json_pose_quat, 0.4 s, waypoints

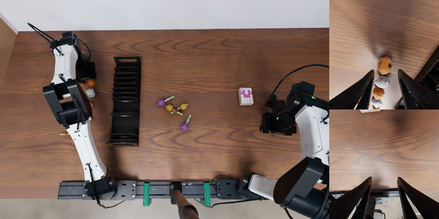R 215 -349 121, 0 0 -100, -11 -99 0, 50. L 468 381 45, -2 -1 -100, 18 -98 1, 49. Camera 19 36 899, 34 1 -94, 0 -100 -1
{"right": {"position": [0.215, -0.349, 0.121], "rotation": [0.002, -0.998, 0.057, 0.002], "gripper": 0.050}, "left": {"position": [0.468, 0.381, 0.045], "rotation": [0.006, 0.996, 0.092, -0.010], "gripper": 0.049}}

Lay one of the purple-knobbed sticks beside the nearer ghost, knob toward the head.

{"left": {"position": [0.432, 0.294, 0.134], "rotation": [0.000, 0.999, 0.027, 0.019], "gripper": 0.044}}
